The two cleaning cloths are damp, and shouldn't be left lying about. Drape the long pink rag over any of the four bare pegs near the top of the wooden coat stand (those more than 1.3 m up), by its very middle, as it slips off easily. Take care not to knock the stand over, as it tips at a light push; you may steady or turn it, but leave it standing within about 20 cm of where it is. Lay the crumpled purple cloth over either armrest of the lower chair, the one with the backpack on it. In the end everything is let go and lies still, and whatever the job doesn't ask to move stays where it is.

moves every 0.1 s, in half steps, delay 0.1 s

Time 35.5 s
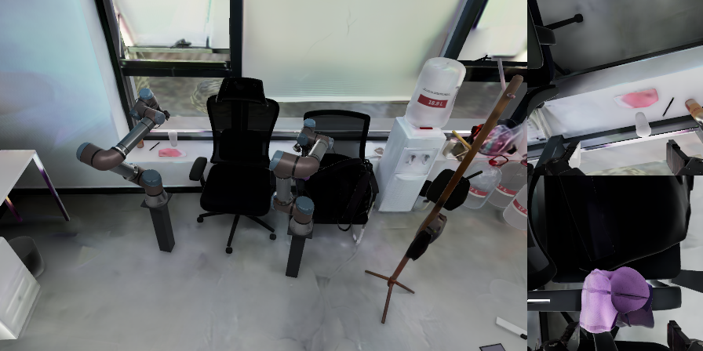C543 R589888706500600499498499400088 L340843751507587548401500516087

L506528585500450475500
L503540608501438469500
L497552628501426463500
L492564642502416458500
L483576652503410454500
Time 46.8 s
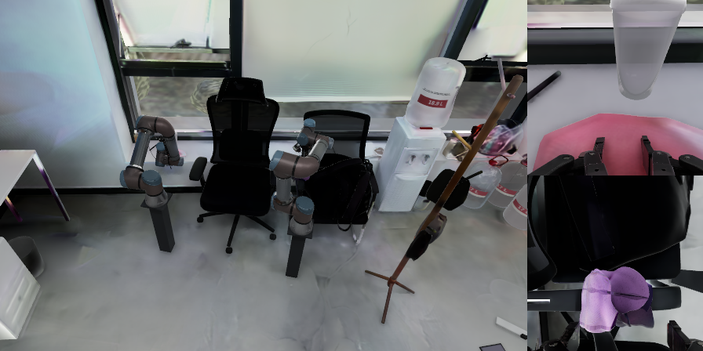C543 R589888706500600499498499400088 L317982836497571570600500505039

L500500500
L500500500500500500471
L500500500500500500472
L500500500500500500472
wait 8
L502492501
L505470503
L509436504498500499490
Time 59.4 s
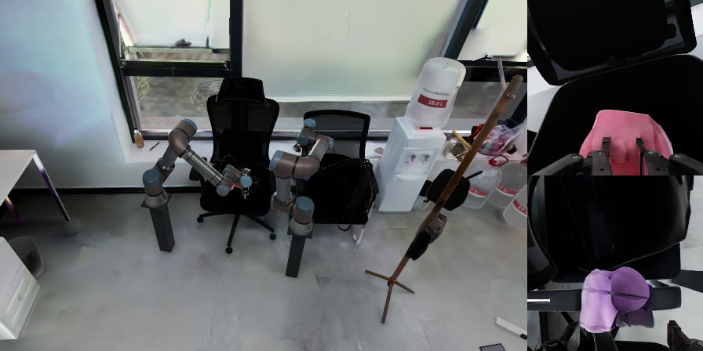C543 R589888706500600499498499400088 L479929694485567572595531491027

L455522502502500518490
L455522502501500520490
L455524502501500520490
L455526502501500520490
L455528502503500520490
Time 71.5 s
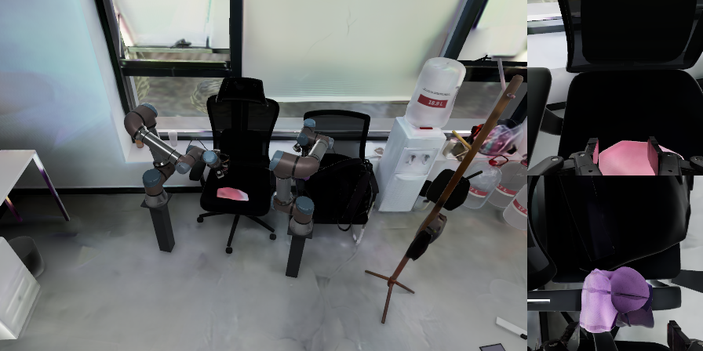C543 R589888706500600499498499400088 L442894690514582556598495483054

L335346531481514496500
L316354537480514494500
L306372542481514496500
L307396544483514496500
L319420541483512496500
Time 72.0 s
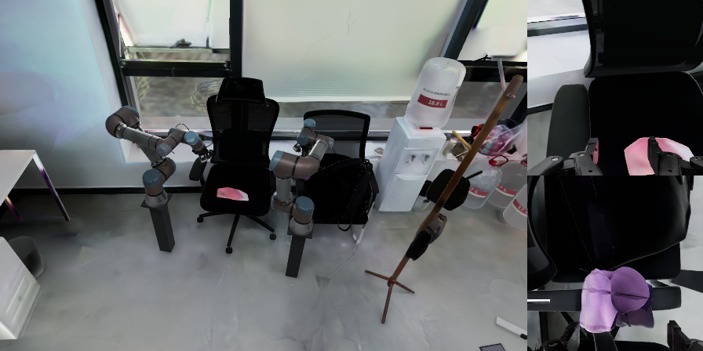C543 R589888706500600499498499400088 L417872695519586547597491477054

L338442538485512497500
L368462531489510496500
L401476524491508498500
L436486515495504497500
L463492509
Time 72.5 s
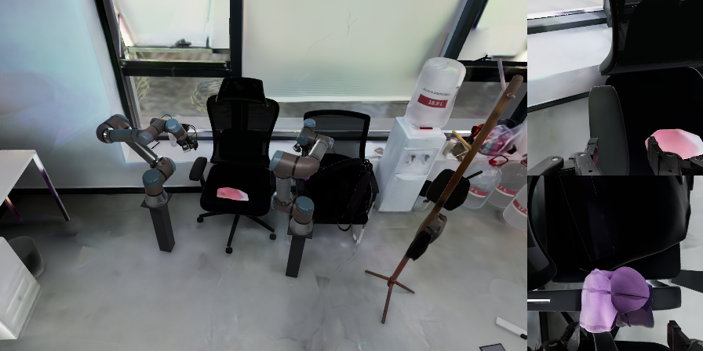C543 R589888706500600499498499400088 L396865700523589540595488473054

L482494504
L492496502
hold
hold
hold
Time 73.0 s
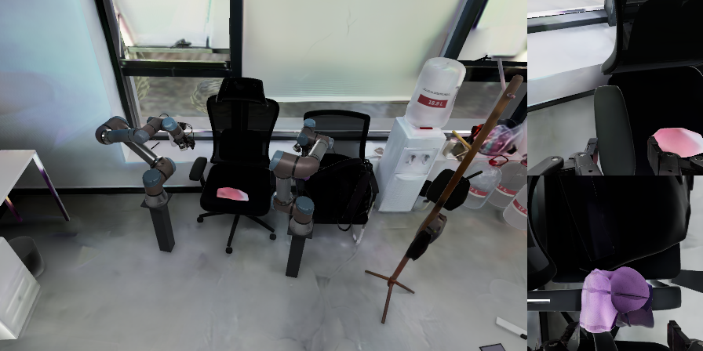C543 R589888706500600499498499400088 L394864701523589539595487473054

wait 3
R490502500500496500500
R463504507501488498500
R423508512501474496500
R376512515503458493500
R331516513504442491500
R290518507504430491500
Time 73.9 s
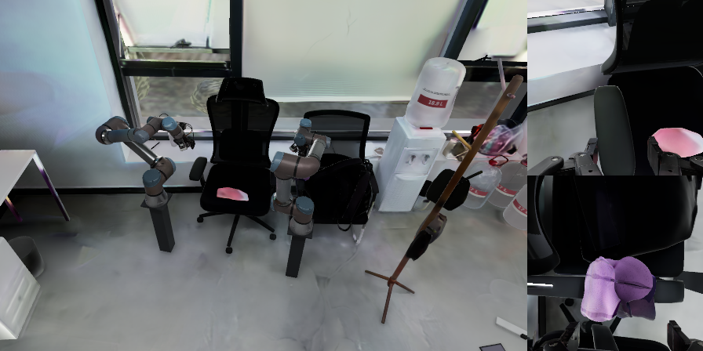C543 R579889707502600500509500400088 L394864701523589539595487473054

R264520492506422490500
R250522475506418490500
R252522458508420490500
R269520446508424490500
R301518442506436492500
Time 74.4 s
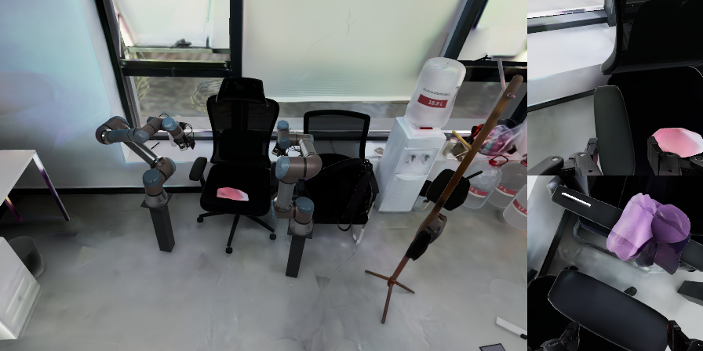C543 R544892705506600505548502412088 L394864701523589539595487472054

R350514449505450495500
R403510463503468497500
R443506476501480498500
R470504487502490500500
R486502493
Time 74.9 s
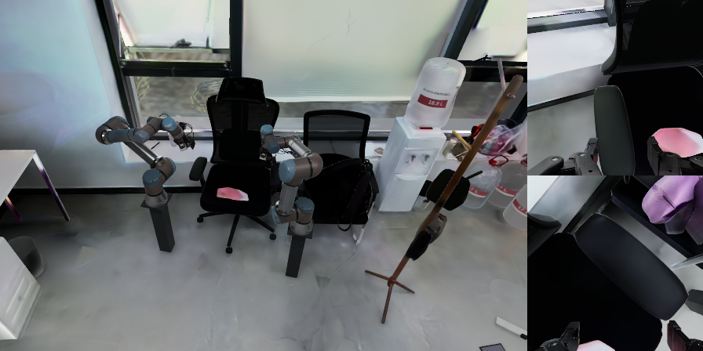C543 R526893699507599509565502424088 L394864701523589539595487472054

R493502497
hold
hold
hold
R497504503500498498500
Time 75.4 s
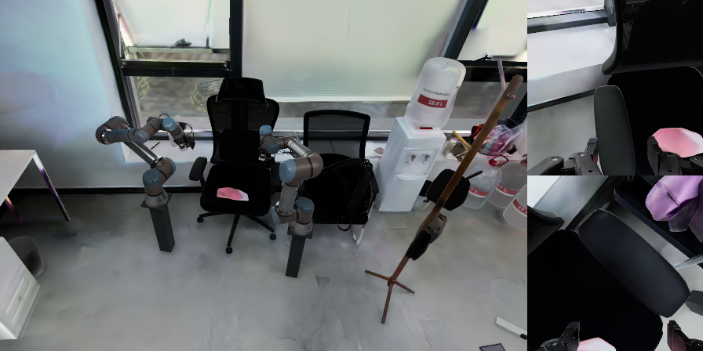C543 R525893699507599509566503425088 L394864701523589539595487472054

R482516512503492495500
R459536526509484488500
R427560540516474482500
R392586548523464476500
R357610548530456470500
R326630537536448469500
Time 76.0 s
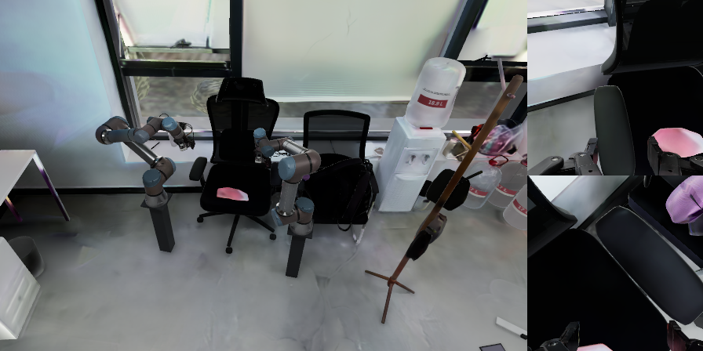C543 R515901704513598517575502433088 L394864701523589539595487472054

R300644516542444468500
R284652490546442469500
R329618483538454477500
R329620456540454478500
R332620433541456482500
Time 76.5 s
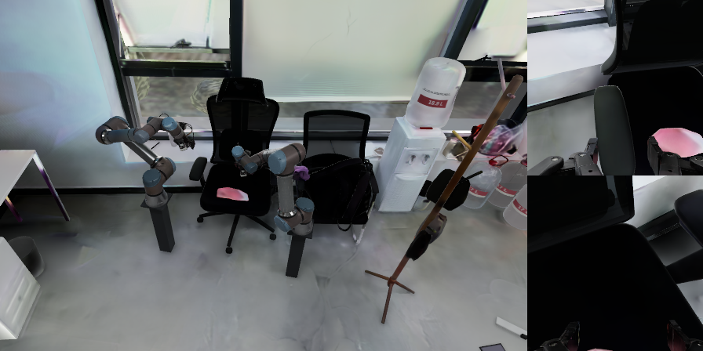C543 R487922705520589542590500457088 L394864701523589539595487472054

R333624410543454484500
R341624392544456486500
R362612387540460488500
R390594392535466492500
R422570416525474494500
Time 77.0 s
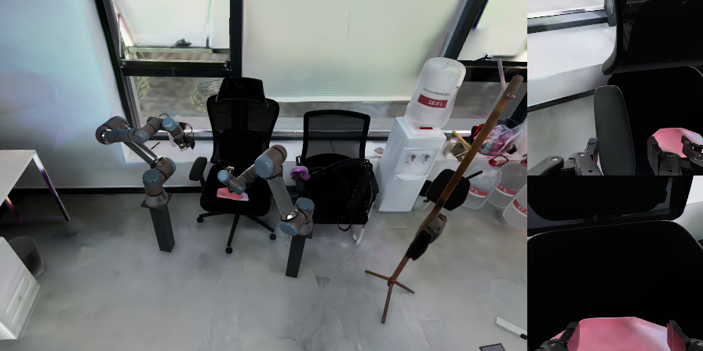C543 R464939691514576564598500478088 L394864701523589539595487472054

R451544442518484496500
R473526465510490498500
R488514482506496499500
R494506493
R498504499
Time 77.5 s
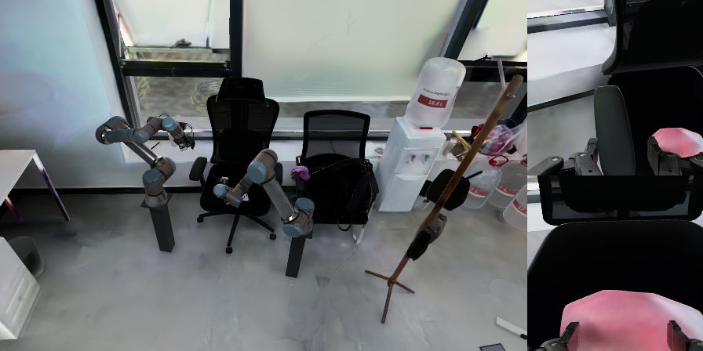C543 R458945684511571570599500485088 L394864701523589539595487472054

hold
hold
hold
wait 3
R502508510498500500491
R504514518498500500491
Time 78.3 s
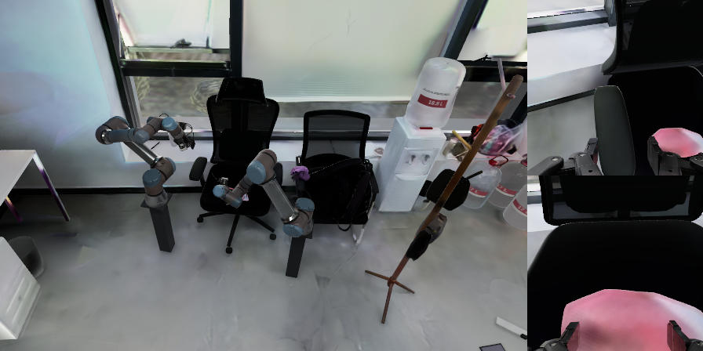C543 R458945684511570570599500485088 L394864701523589539595487472054

R502516518498500500491
R504520524
R505524528500500500490
R504520524500500500490
R504522526500500500480
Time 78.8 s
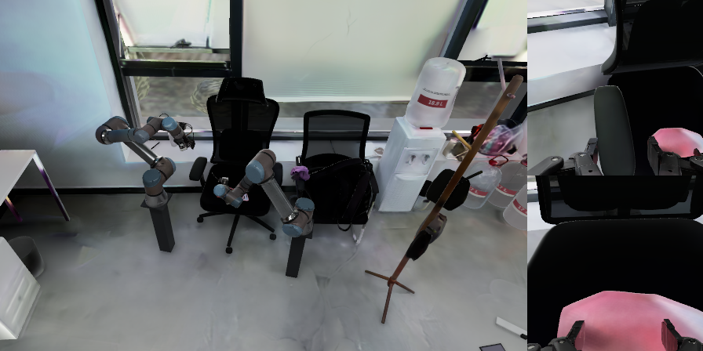C543 R458948687511571570599500485079 L394864701523589539595487472054

R504522526500500500481
R504520524500500500490
R504520524500500500481
R506520523500500500490
R505520521500500500490
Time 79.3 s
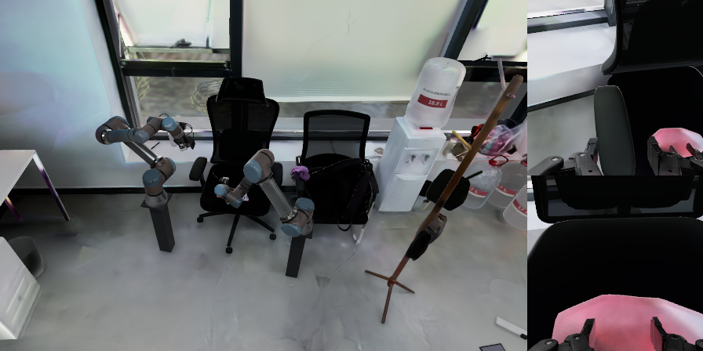C543 R459951691511571570599500485059 L394864701523589539595487472054

R504516518500500500490
R504514518500500500490
R502514516500500500491
R502514516500500500491
R502514516
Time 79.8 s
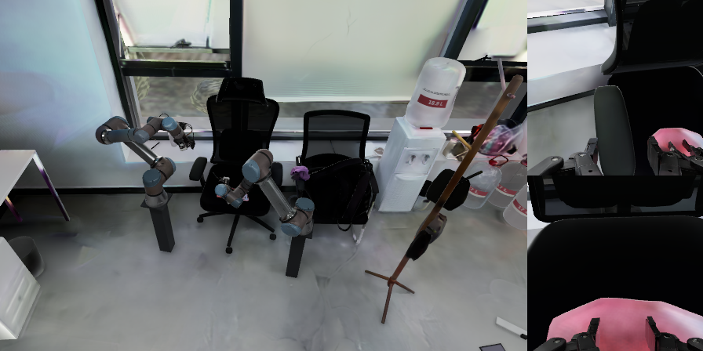C543 R459953693511571570599500484041 L394864701523589539595487472054

R501512514
R503512512
R502512508
R501512506
R501512506
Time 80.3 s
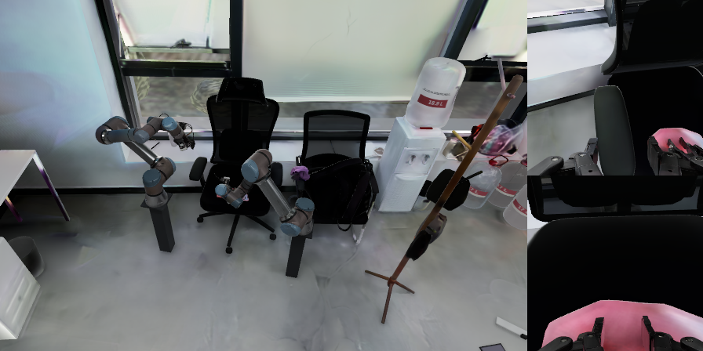C543 R459955695511571570599500484041 L394864701523589539595487472054

R501512504
R501510504
R500510502
R500508502
R500508502
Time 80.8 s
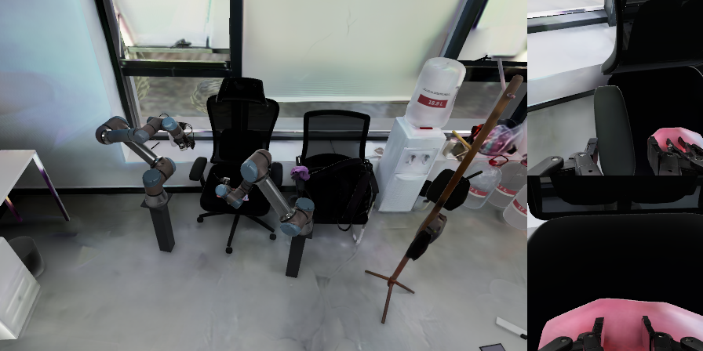C543 R460956696511571570599500484041 L394864701523589539595487472054

R500508500
R500508500
R500508500
R500508500
R500508500
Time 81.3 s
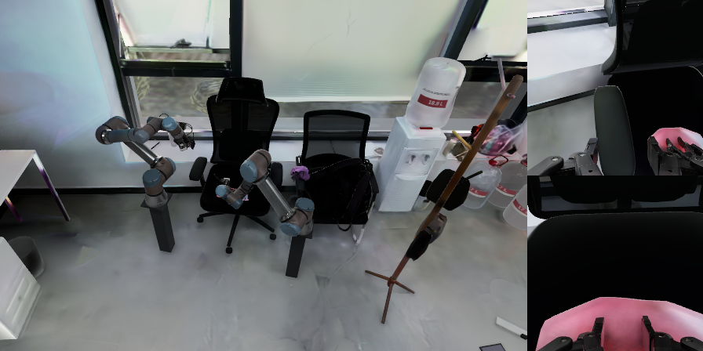C543 R460957696511571570599500484041 L394864701523589539595487472054

R500508500
R500508500
R500508500
R500508500
R500506500
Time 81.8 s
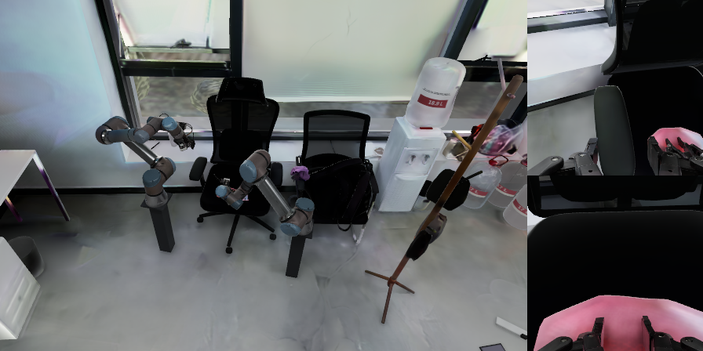C543 R460959696511571570599500484041 L394864701523589539595487472054

hold
hold
hold
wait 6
R500500500500500500460
R500500500500500500460
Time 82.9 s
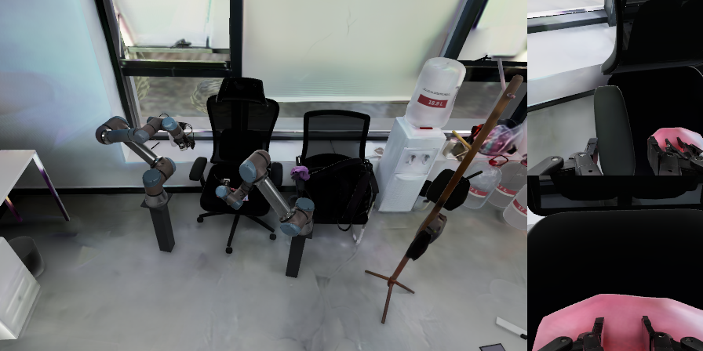C543 R460959696511571570599500484041 L394864701523589539595487472054

R500500500500500500460
hold
R500500500500500500473
R500500500500500500473
R500500500500500500473
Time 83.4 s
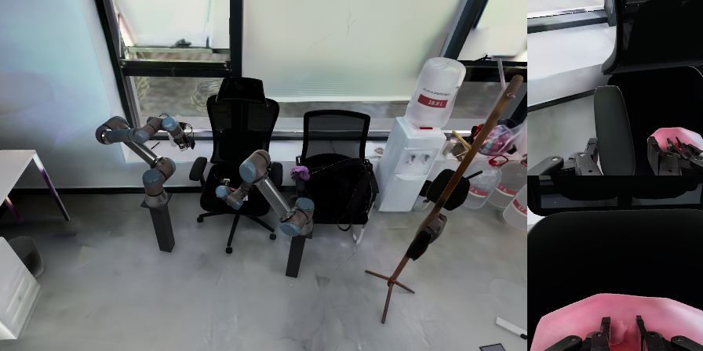C543 R460959696511571570599500484027 L394864701523589539595487472054

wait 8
R501492504
R507468519
R514430540501502498490
R525382564503502495490
R542332589506504492490
R565284608508504492490
R556318589508504492490
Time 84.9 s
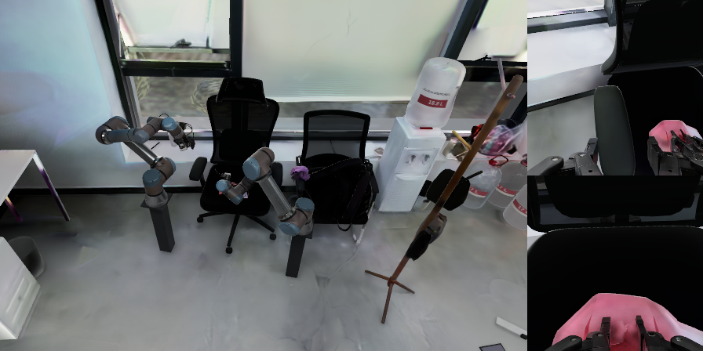C543 R463944704513569571599498483027 L394864701523589539595487472054

R578286597508504492490
R607254598509506488490
R592298577508504490490
R625258577509506488490
R599318553508504490490
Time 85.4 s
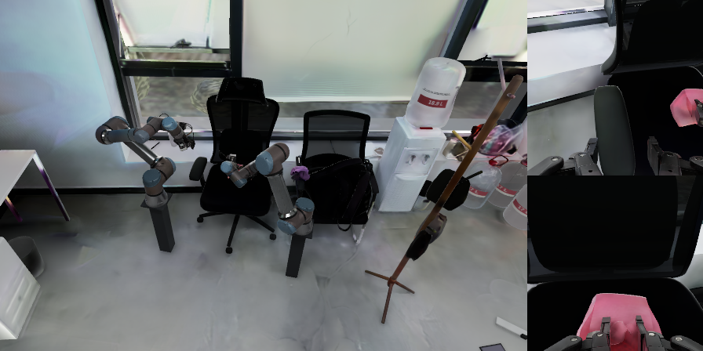C543 R474915717518566573598495481027 L394864701523589539595487472054

R636276552509506488490
R607330536506506490490
R649282530507508486490
R620332519506506490490
R662284509509508486490
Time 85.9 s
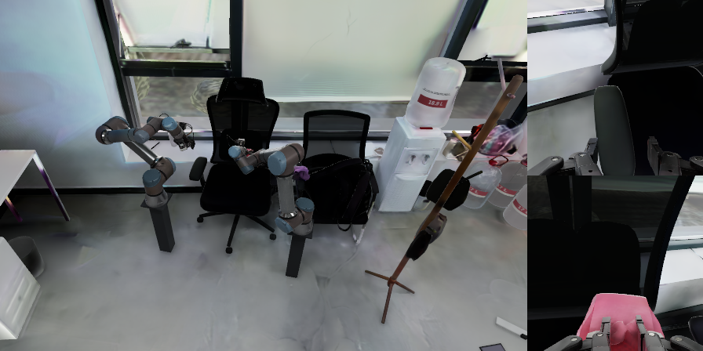C543 R494882725524561575597489478027 L394864701523589539595487472054

R628334503507506488490
R673292484508510484490
R636344482505508488490
R677306458507510484490
R639354463505508488490
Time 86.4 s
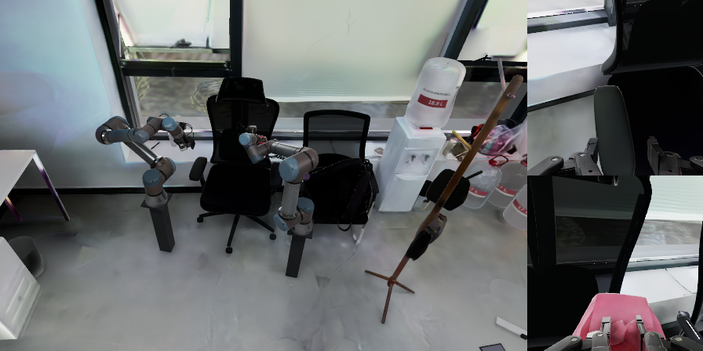C543 R516855725531557576595484473027 L394864701523589539595487472054

R676322436507510484490
R705306404506512480490
R671342414504510483490
R689334385504512481490
R692340364505514478490
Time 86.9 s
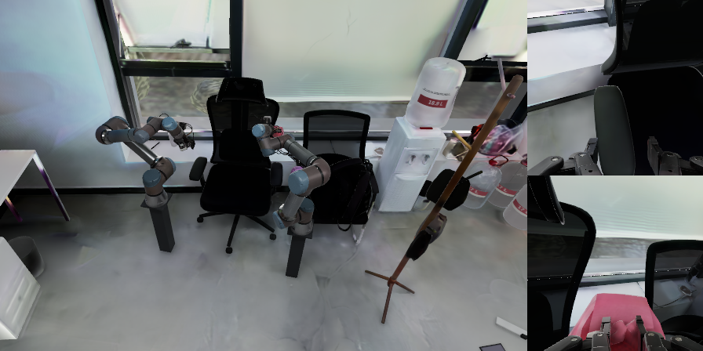C543 R542828714540551576592477468027 L394864701523589539595487472054

R652378386504512483490
R653380367504512483490
R647392356502512483490
R643400347502512483490
R630414348502512483490
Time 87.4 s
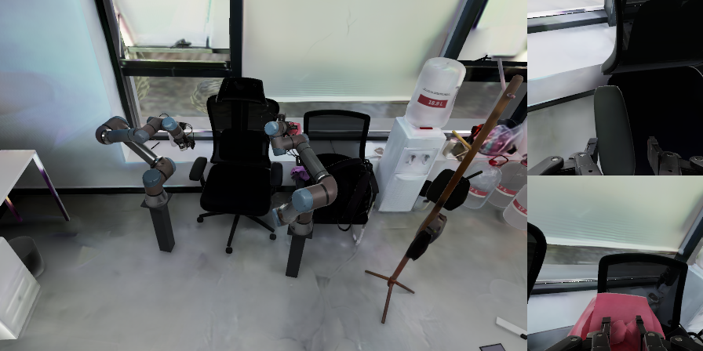C543 R564811697548546575588470462027 L394864701523589539595487472054

R608432366501512485490
R578452397501508487490
R549472431500506492490
R528484461
R515492478
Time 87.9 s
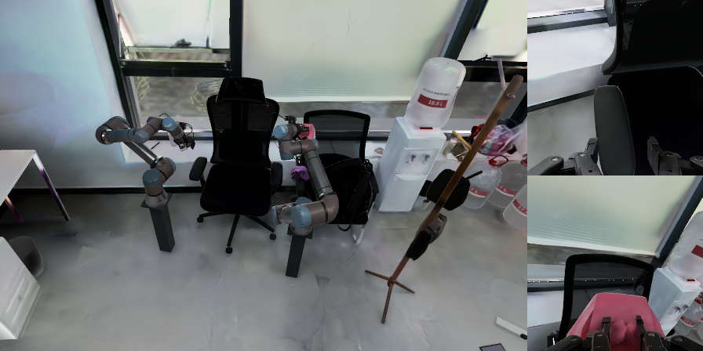C543 R579801679555542572583464458027 L394864701523589539595487472054

R508496490
R505498495
R503500495
R501500498
hold
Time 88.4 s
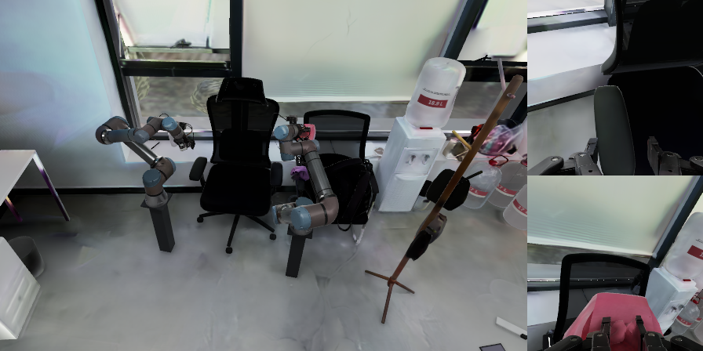C543 R580800677556542572583463457027 L394864701523589539595487472054

hold
hold
hold
hold
R500500502
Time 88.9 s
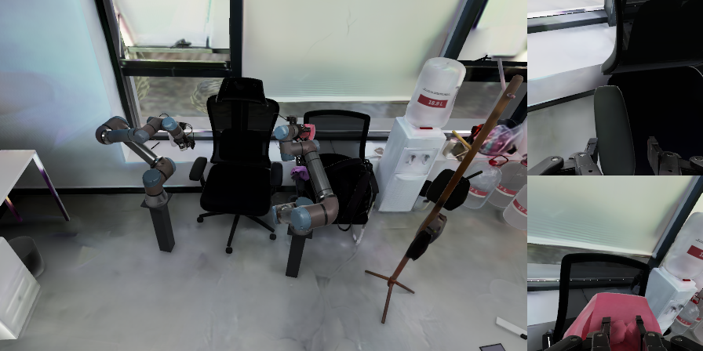C543 R580800677556542572583463457027 L394864701523589539595487472054

R507496504500502500490
R516490507498506500490
R529482512498508499490
R543472515496512499490
R558464519495516497490
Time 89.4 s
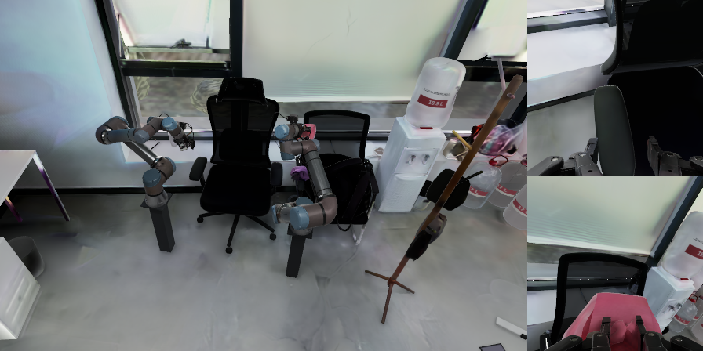C543 R583799678558542570581463455027 L394864701523589539595487472054

R573454522493520497490
R589446522493524497490
R604438521493528497490
R619432517493530496490
R634426511491532496490
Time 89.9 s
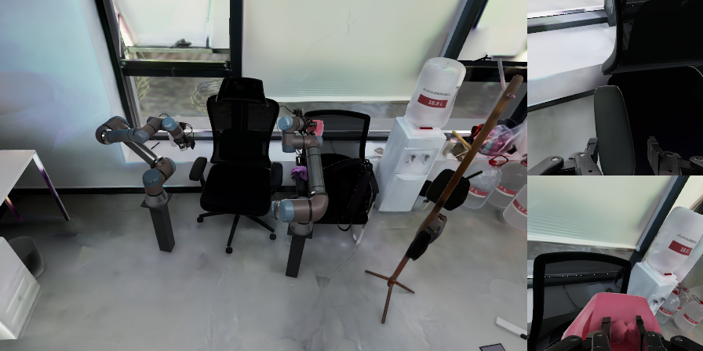C543 R595792681566543561575460447027 L394864701523589539595487472054

R647420504490534494490
R661414495490538494490
R672408482490540492490
R681402467488542493490
R690398451488542493490
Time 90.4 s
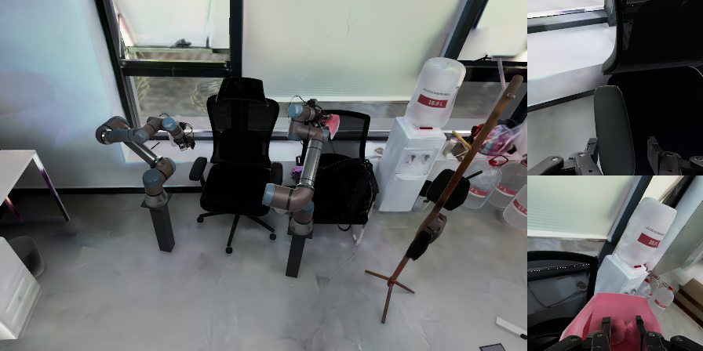C543 R618780681578544545562455436027 L394864701523589539595487472054

R696394435488542491490
R698392416488544491490
R699390395485544489490
R695388376485546489490
R690386356483546490490
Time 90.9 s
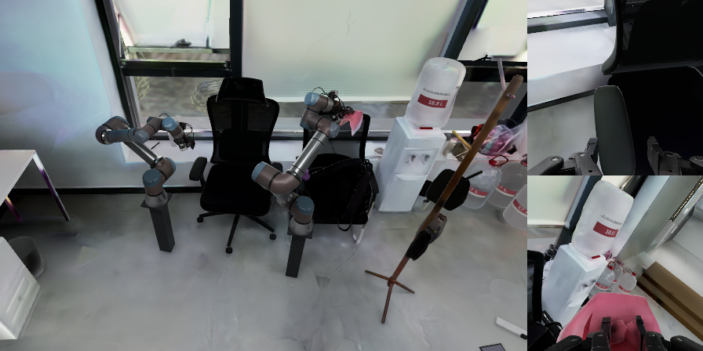C543 R648764670588542523544447428027 L394864701523589539595487472054

R641412382486534493490
R634412370486534491490
R626412355484536492490
R626404330481538490490
R623398308479542491490
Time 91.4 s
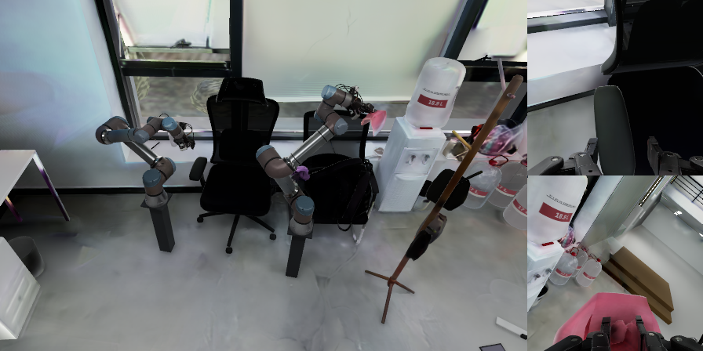C543 R670750650592539502527440425027 L394864701523589539595487472054

R613396292477542491490
R597398284476542493490
R579400280476542493490
R561404280476542493490
R545408284474540496490
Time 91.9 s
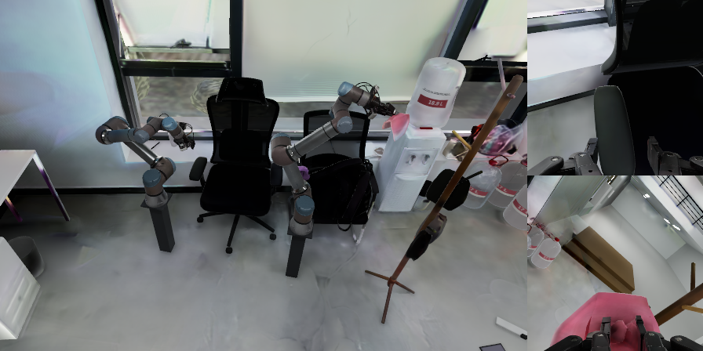C543 R686735618591534477508430429027 L394864701523589539595487472054

R529414292475538498490
R515420303475536498490
R504428316477532499490
R493434333480530501490
R487442351482526500490
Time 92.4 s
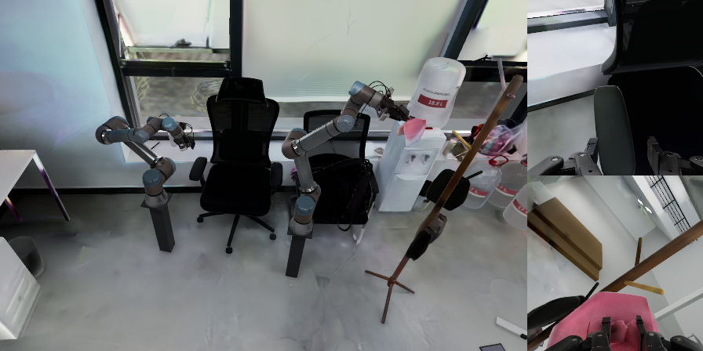C543 R690723589585528456494422438027 L394864701523589539595487472054

R484450370484522502490
R483458393486520501490
R484468415488516501490
R488476441492510500490
R491484463494506501490
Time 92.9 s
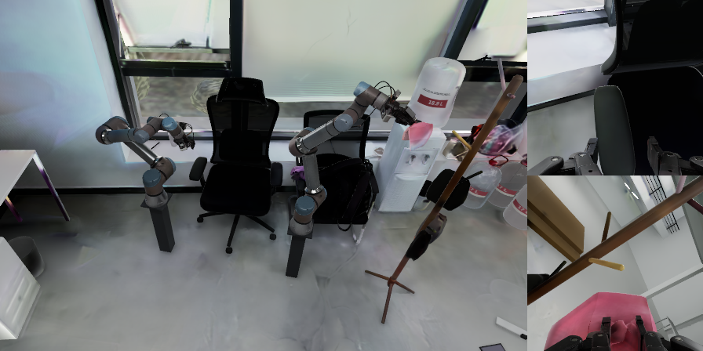C543 R688717572580526446489418445027 L394864701523589539595487472054

R495488479
R498492490
R499496496
hold
hold
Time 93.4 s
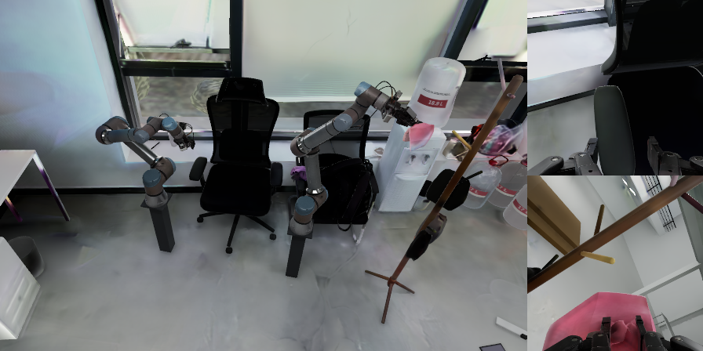C543 R687715569579525444488416446027 L394864701523589539595487472054

hold
hold
hold
hold
hold
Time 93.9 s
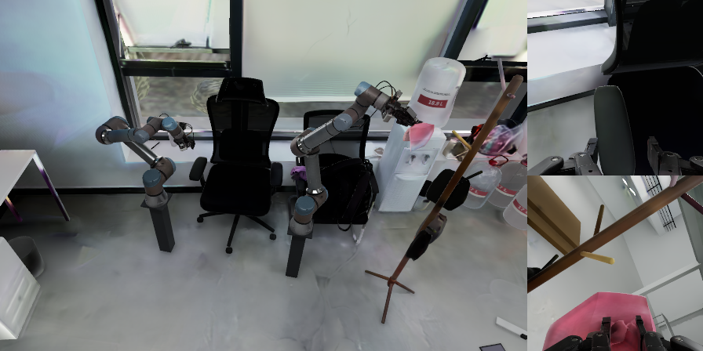C543 R687715569579525444488416447027 L394864701523589539595487472054

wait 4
R511500502501502498490
R523498503505504495490
R523498503505504495490
R532496505505504495490
R535494508505504495490
R530494507505504495490
R535494508505504495490
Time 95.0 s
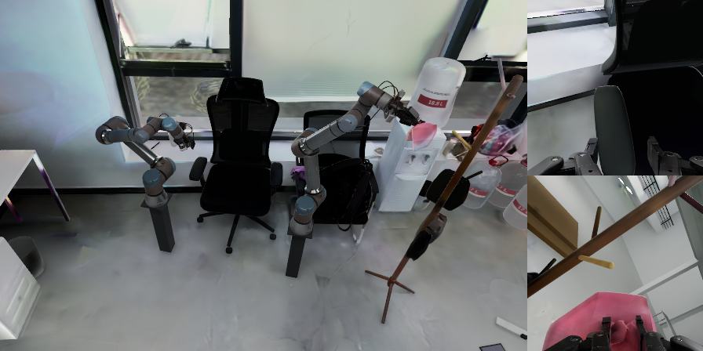C543 R691715570579524443485418445027 L394864701523589539595487472054

R537494508504504493490
R532494507505504495490
R534494506505504495490
R537494508505506495490
R530494507505504495490
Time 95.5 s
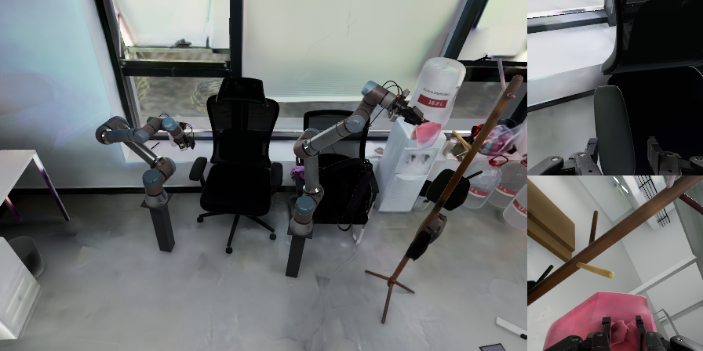C543 R696714571578524442482420443027 L394864701523589539595487472054

R535494508505504495490
R537494508504504493490
R532496507505504495490
R534494506503504495490
R539494507503504495490
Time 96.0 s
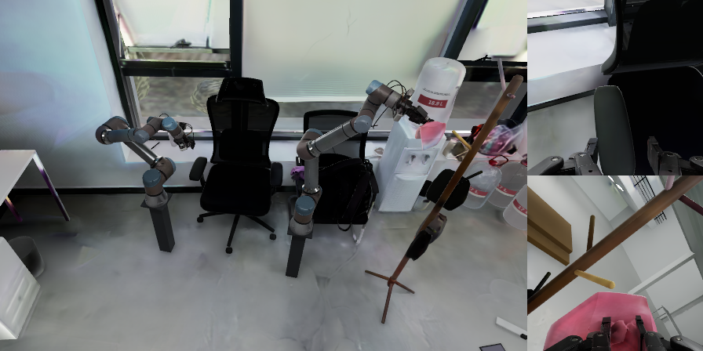C543 R701714572577523441479422441027 L394864701523589539595487472054

R532494505503504495490
R534494506501504498490
R538494505500504500490
R532496505
R536496504495504505490
